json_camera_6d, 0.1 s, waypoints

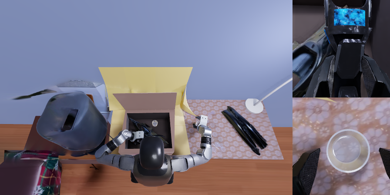R 407 211 1220, 16 -4 99, 96 23 -14, 74. L -8 300 1120, 77 35 53, -3 86 -52, 32. Camera 1219, -2 -47 -88
{"right": {"position": [0.407, 0.211, 1.220], "rotation": [0.223, -0.972, -0.073, 0.962, 0.231, -0.143], "gripper": 0.074}, "left": {"position": [-0.008, 0.300, 1.120], "rotation": [0.636, -0.385, -0.669, -0.027, 0.855, -0.518], "gripper": 0.032}}

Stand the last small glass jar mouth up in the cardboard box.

{"right": {"position": [0.407, 0.214, 1.228], "rotation": [0.216, -0.974, -0.071, 0.963, 0.224, -0.147], "gripper": 0.075}, "left": {"position": [-0.012, 0.314, 1.133], "rotation": [0.706, -0.307, -0.638, -0.081, 0.860, -0.503], "gripper": 0.026}}
